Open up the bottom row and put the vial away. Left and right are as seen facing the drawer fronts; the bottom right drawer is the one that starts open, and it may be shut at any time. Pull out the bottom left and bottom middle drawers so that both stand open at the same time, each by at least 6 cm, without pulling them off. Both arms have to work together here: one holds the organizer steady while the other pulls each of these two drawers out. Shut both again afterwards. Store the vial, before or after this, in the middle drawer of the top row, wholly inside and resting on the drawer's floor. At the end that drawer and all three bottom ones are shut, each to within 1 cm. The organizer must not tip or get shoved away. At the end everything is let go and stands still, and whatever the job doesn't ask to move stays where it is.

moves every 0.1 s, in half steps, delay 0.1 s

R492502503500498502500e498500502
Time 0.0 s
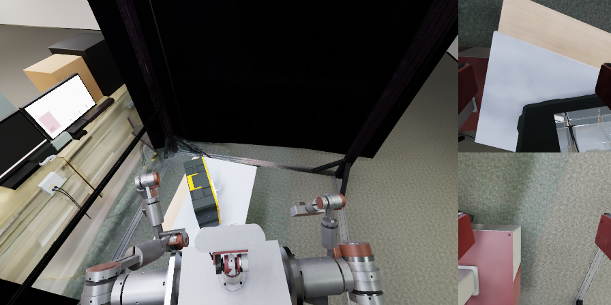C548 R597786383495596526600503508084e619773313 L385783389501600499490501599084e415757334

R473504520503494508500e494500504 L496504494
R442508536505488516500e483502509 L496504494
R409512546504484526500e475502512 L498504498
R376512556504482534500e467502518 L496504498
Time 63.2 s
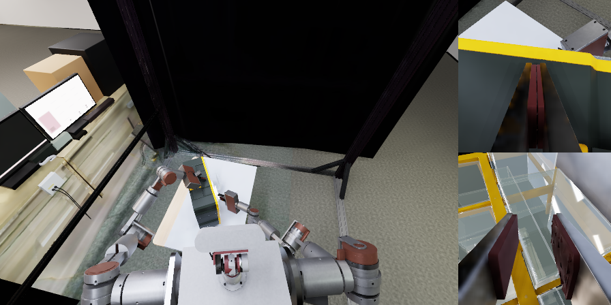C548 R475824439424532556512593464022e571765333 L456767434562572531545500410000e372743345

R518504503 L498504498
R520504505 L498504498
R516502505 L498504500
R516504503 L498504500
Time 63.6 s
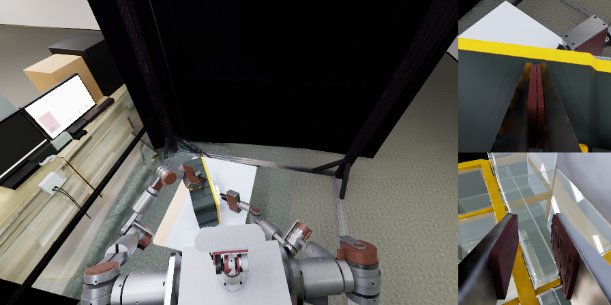C548 R478824440423532556512592464022e573765333 L456767434562572531545500410000e372743345

R514502503 L498504498
R514502503 L498504498
R514504503 L498504500
R512504503
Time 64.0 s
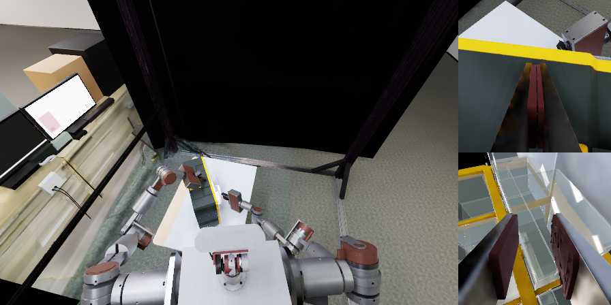C548 R481824440424532556512592464022e576766333 L456767434562572531545500410000e372743345

R510502503 L498504498
R510502503 L498504498
R510504503 L498504500
R508504501 L498504500
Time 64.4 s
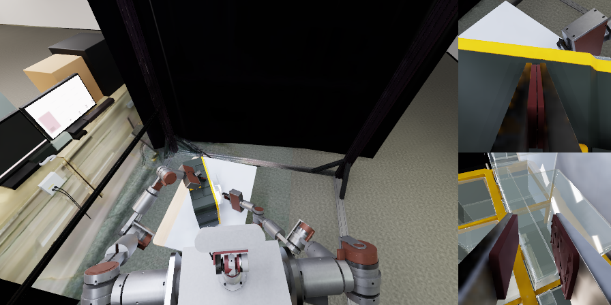C548 R482824441423532556512592464022e577766334 L456767434562572531545500410000e372743345

R506502500 L498504498
R506502502 L498504498
R506504500
R506502500 L498504500
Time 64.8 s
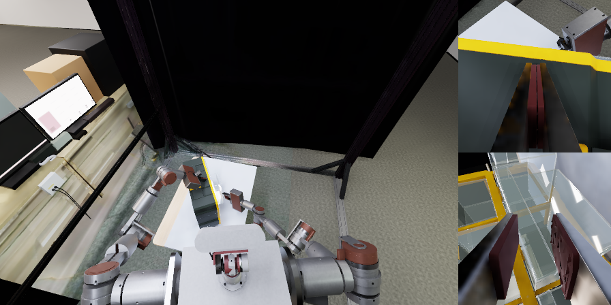C548 R483824441423532556512592464022e578766334 L456767434562572531545500410000e372743345

R506502502
R506504500 L498504498
R506502500 L498504498
R506502500 L498504500
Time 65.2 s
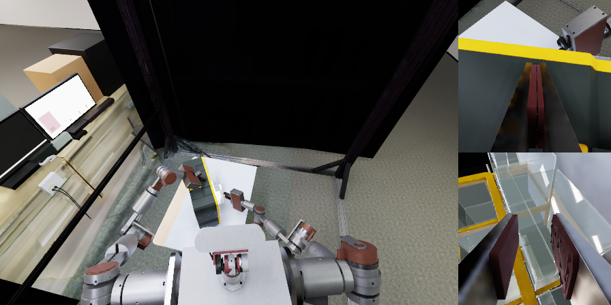C548 R484824442424532556512592464022e578766334 L456767434562572531545500410000e372743345

R506504500 L498504500
R506504500 L498504498
R506502500 L498504498
R508502503
